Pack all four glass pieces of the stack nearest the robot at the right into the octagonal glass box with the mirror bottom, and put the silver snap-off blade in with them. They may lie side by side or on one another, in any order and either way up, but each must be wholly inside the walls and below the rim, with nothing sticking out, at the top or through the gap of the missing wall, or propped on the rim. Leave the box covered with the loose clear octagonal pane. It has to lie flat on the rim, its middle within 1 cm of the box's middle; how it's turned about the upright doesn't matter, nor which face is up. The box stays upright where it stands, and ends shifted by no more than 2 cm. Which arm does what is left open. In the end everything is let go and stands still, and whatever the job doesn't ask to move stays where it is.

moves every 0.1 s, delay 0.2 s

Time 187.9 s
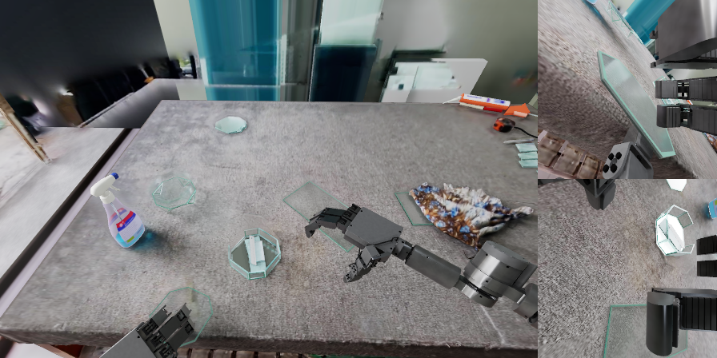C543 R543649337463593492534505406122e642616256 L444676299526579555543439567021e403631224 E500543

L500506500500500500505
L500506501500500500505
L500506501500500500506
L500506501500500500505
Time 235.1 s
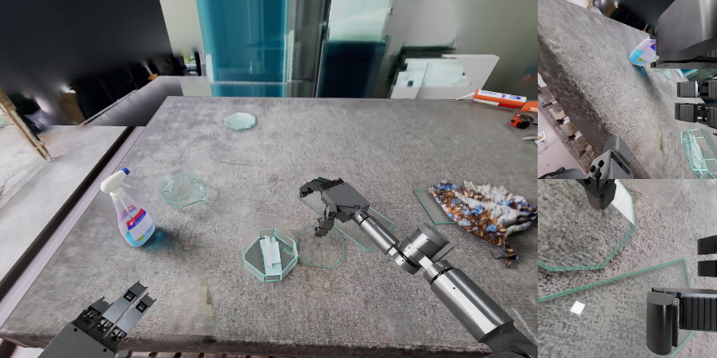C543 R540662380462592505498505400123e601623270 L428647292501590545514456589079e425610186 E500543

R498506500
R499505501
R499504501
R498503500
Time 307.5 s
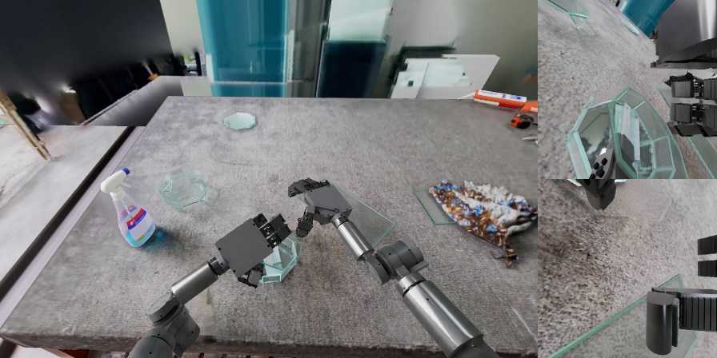C543 R527660379464593510486505401123e587623265 L498651348508589546548457576066e440620242 E500543

R496499500 L499500498
R497500500
R498500500
R497500501 L499500499
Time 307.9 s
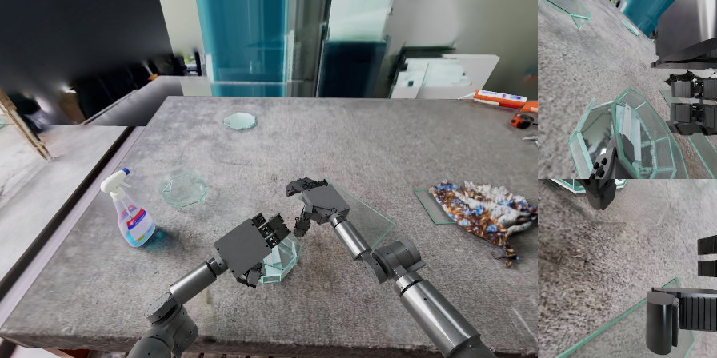C543 R526659379463593510486505401123e585623265 L497651347508589546548457576066e440620242 E500543

R497500501
R497499500
R498499500 L499500499
R498500500
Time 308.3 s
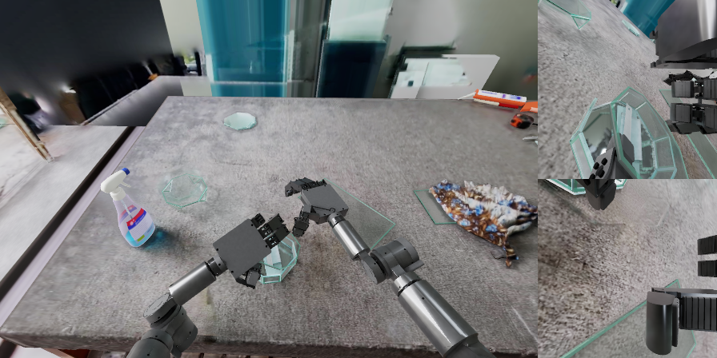C543 R525659379464593509486504401123e585623265 L497651347508589546548457576066e440620241 E500543

R498500500
R498500500 L500500499
R498500500 L499500499
R497500500
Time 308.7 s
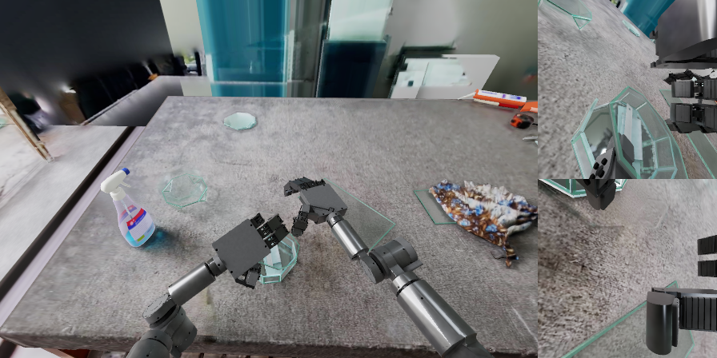C543 R524659379464593510486505401123e584622265 L496650347508589546548456576066e440621241 E500543

R498500500
R498500501 L499500499
R498500501
R497499500 L500501499
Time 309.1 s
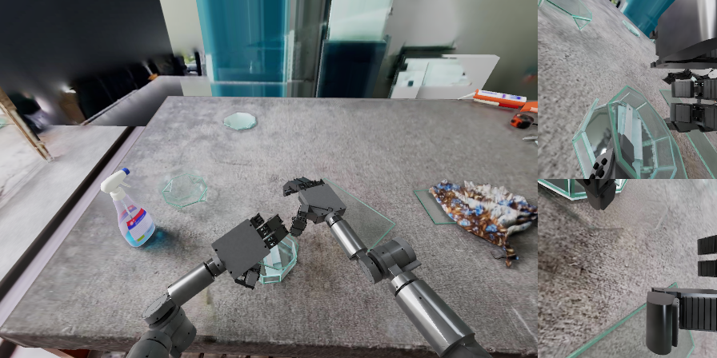C543 R523659379464593509486504401123e583622265 L496650347508589546548457576066e440621241 E500543

R498500500 L500501499
hold
hold
hold
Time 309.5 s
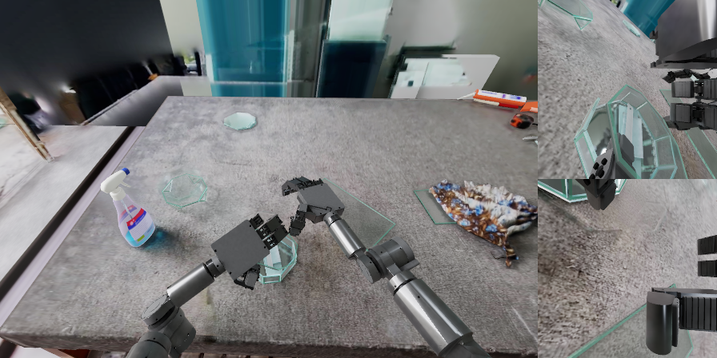C543 R523659379464593510486505401123e582622265 L496650346508589546548457576066e440620240 E500543

hold
L499499501497497500500
L498499502493495499500
L498499502492495499500
L498500502494495500500
L499500501496496500500
L499500501496497500500
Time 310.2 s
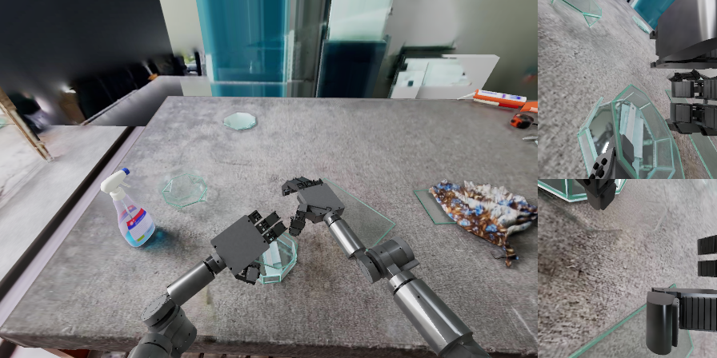C543 R522659379464593510486505401123e582622265 L495650347506593537542464583066e443619237 E500543

L499499501495497500500
L499500501495497500500
R499500500 L498500501496497500500
L498500500497497500500
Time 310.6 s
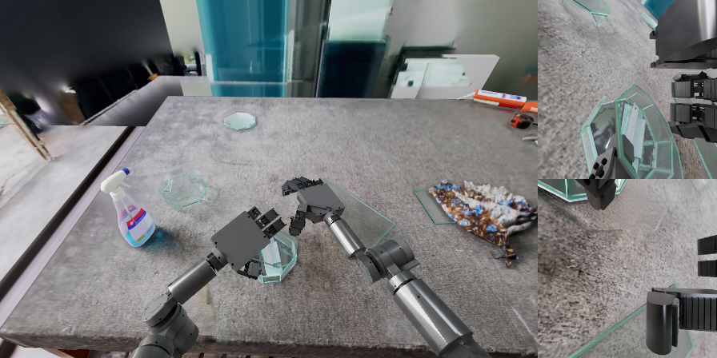C543 R523659379464593510486505401123e582622265 L495649347505595532538469587066e445618236 E500543

Le496503497
L499501499498499500500e494504497
R499501500 L497501499497498500500
L498500500
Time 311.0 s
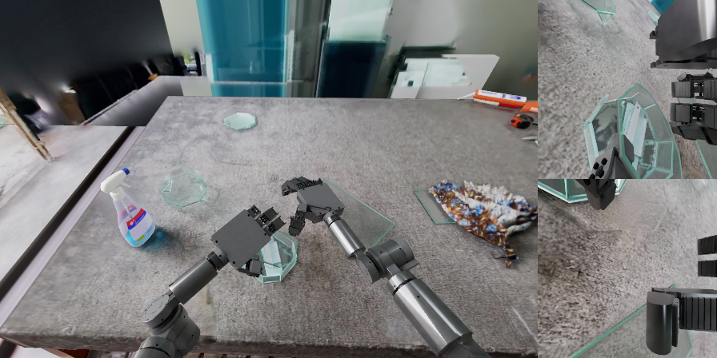C543 R522658379464593510486505401123e582622265 L494650347504596527535473590066e445617234 E500543

L498501499498498500500
R499500500 L498501499497498500500
L498501499497499500500e496503498
Le495504499
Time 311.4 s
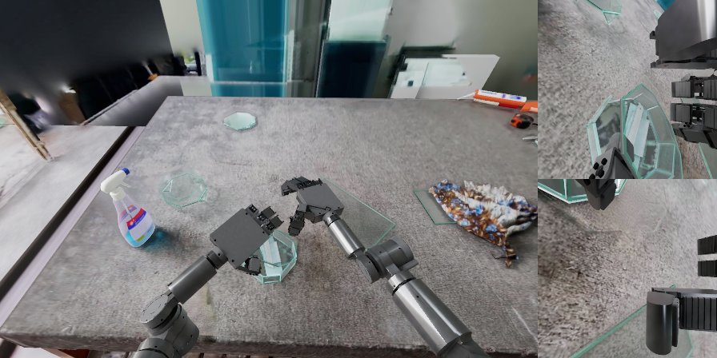C543 R522658379464593510486505401123e582621265 L493649347504597524532476591066e445617233 E500543

hold
hold
hold
hold
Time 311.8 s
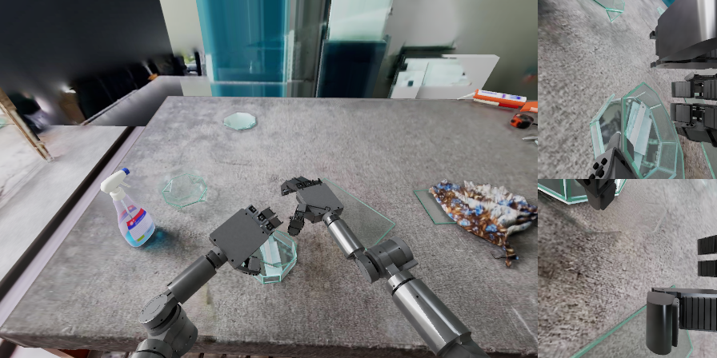C543 R522658379464593510486505401123e582621265 L493650347503597523532477592066e444618233 E500543

L499501498
L498503497
L497504496
L497504496
R500500500 L497503496
L497503496
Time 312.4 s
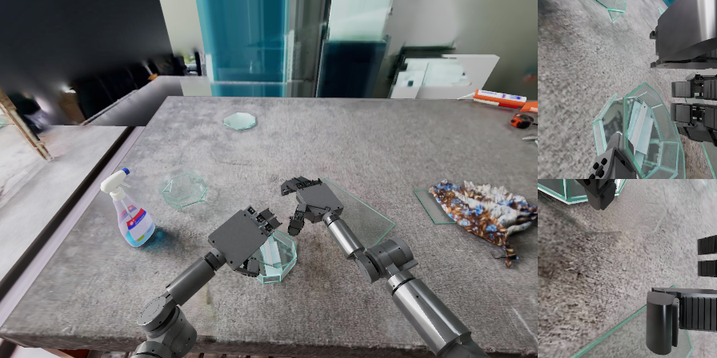C543 R522658379464593510486505401123e582621265 L492650345504597523532477592066e444618232 E500543

L497504496
L497504496
R500500500 L498504497
R500499500 L499505498
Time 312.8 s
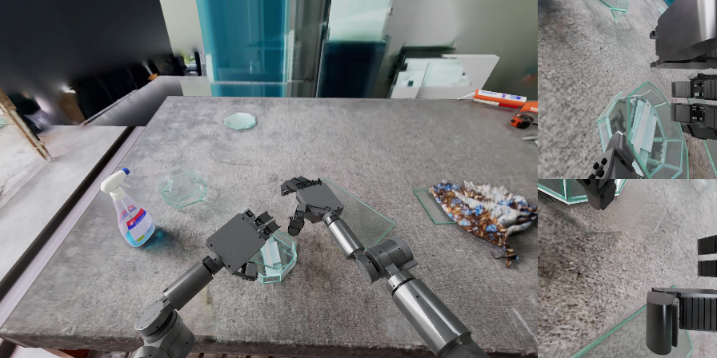C543 R522658379464593510486505401123e582621265 L491651344504597523532477592066e443619230 E500543

L498505498
L498505498
R501500500 L499506498
L499506498
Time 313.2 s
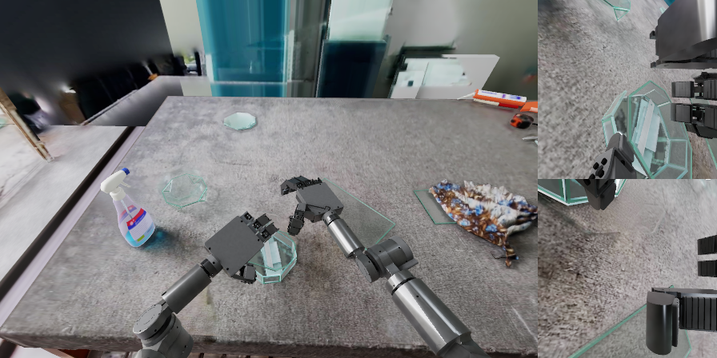C543 R522658379464593510486505401123e582621265 L490653343503597523532477592066e443619230 E500543

L499503499
R500500501 L500503499
L500504499501500500500
L500503499
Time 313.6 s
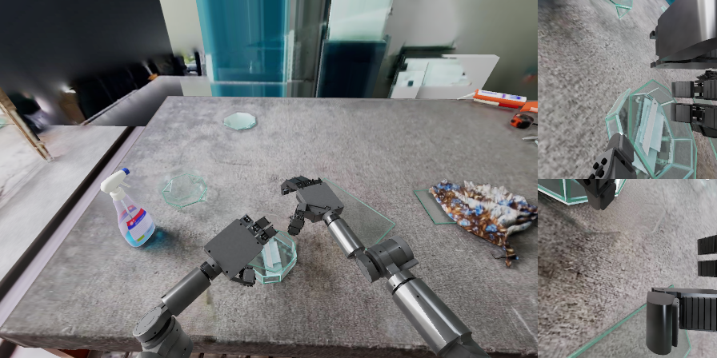C543 R522658379464593510486505401123e582622265 L490654342503597523532477592066e443619229 E500543

L500503499
L500504500501501500500
L500503500
L500502500
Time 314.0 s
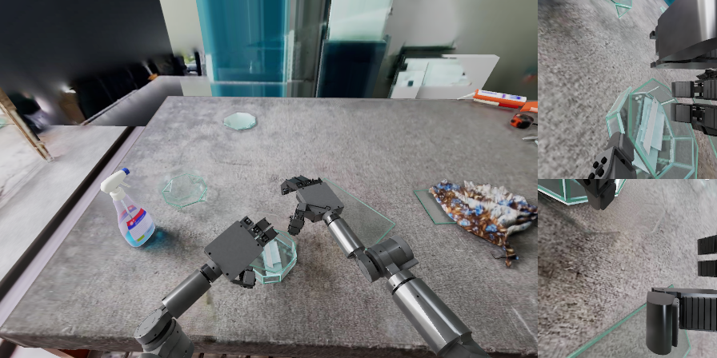C543 R522658379464593510486505401123e582621265 L490655342505597525533475591064e443619230 E500543

L500503500501500500505
L499503499501500500505
R500500500 L499503499
L500504499
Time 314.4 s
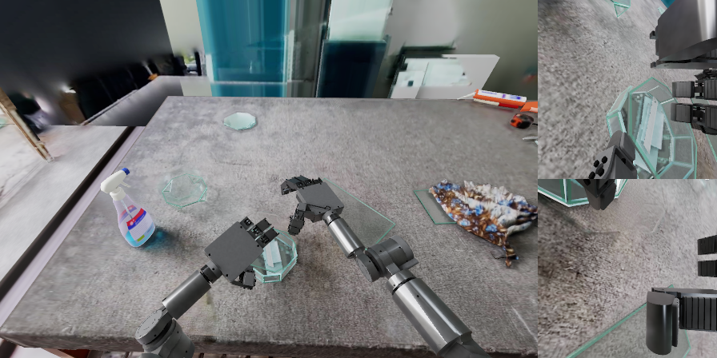C543 R522658379464593510486505401123e582621265 L490655342505596526533474591063e442619230 E500543

L499503499
L498503499e495503500
L499503498
L498503498500501501505
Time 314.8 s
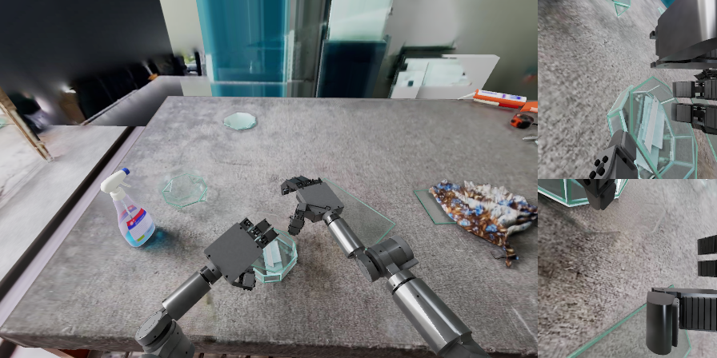C543 R522658379464593510486505401123e582621265 L490656342505596526533473591062e442619230 E500543

L498502499
L498502498
hold
hold
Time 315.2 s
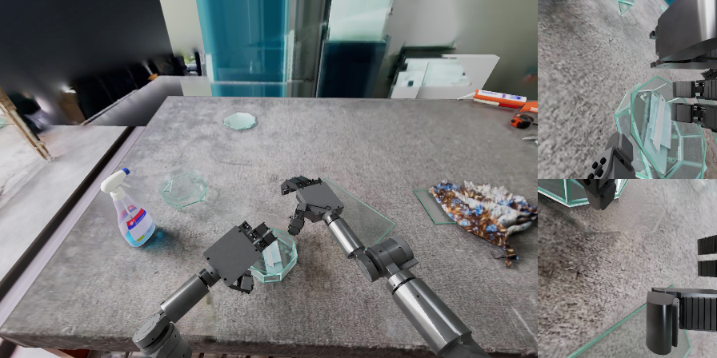C543 R522658379464593510486505401123e582621266 L489658341504597525534475591067e440620229 E500543

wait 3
R501497505 L497498497
R503494510 L494495494
R503495509 L494496495
R505485504 L495489497500499500507
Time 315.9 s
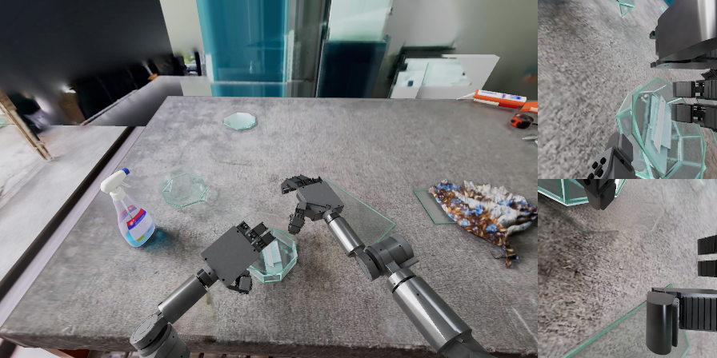C543 R522656381464593510486505401123e583621267 L487657340504597525533475591067e440620228 E500543

R508473501 L494481498499499500506
R512468498 L494474499499499500513
R515470496 L493471502499499501510
R520474492 L494472507499499501517
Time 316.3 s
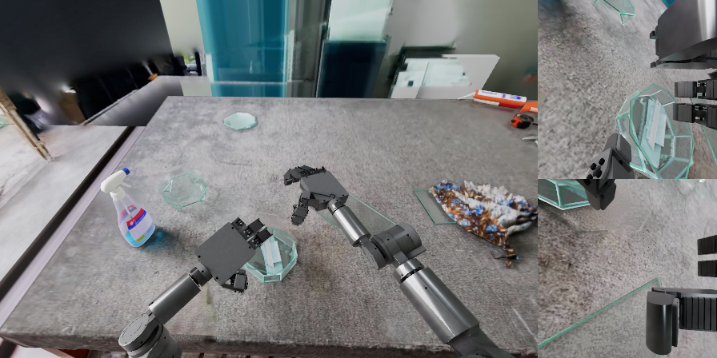C543 R525648382464593510486505401123e588622268 L486650339505597524532475591075e439621225 E500543

R524477489 L495474512500499501514
R525480486 L496475517500500500522
R527480485e543501499 L495476521501500500517
R517490492e530499502 L496486514501500501508
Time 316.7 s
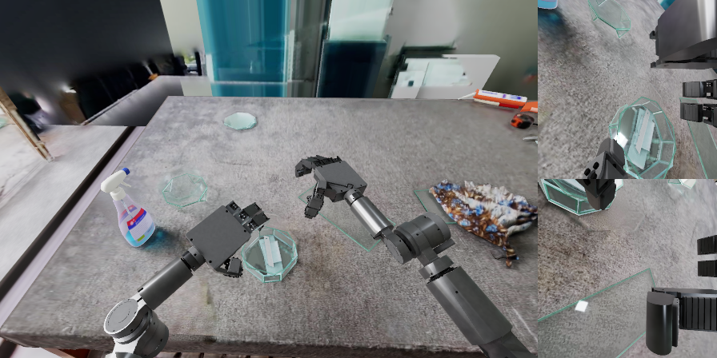C543 R534636379464593510485505401123e599624267 L484639342504597522532477592098e438621226 E500543

R508500500 L499496504
hold
hold
hold
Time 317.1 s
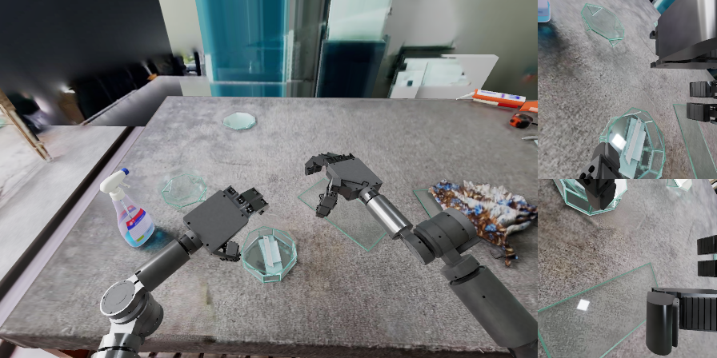C543 R539632376463592510486505401123e609624268 L482633346504597523532477592109e438621232 E500543

hold
hold
hold
hold
